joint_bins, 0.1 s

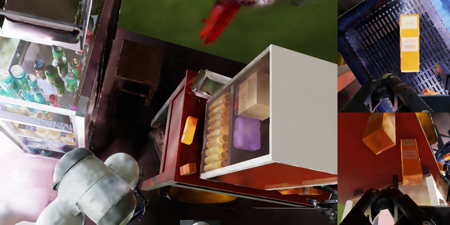R joints 2 -60 -48 -128 -11 84 -84, 186 -574 886, 30 41 -86, -81 59 0, 58. L joints -25 25 -20 -159 -23 171 -24, 189 69 384, -26 -2 -96, -7 100 -1, 57. Camera 129 216 1751, 33 -26 -91, 1 -96 27

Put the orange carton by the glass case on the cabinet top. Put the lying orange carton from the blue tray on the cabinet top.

128 128 128 128 128 128 128 167 126 130 129 129 128 129 127 165
